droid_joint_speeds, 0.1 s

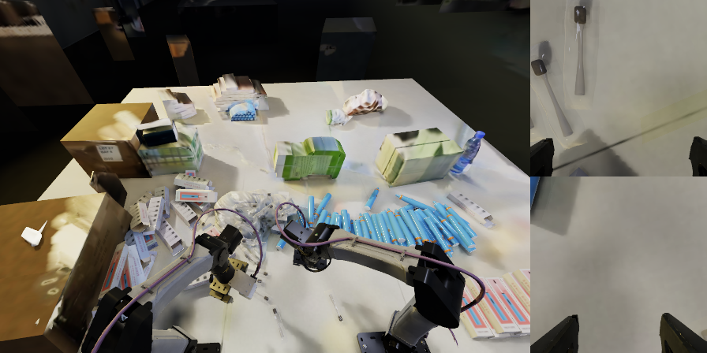R joints 50 96 70 -56 14 63, 242 -85 114, 27 -5 -96, -25 -97 -2, 45. L joints -30 80 52 -62 15 87, 167 160 101, -13 -23 -97, -88 47 0, 76. Camera -98 61 882, 70 -2 -71, -5 -100 -2

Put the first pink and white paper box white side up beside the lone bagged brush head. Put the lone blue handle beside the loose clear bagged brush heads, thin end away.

[-0.08, 0.63, 0.87, -0.35, 0.06, 0.38, 0.48, 0.66, -0.02, 0.04, -0.04, -0.01, -0.08, 0.15]
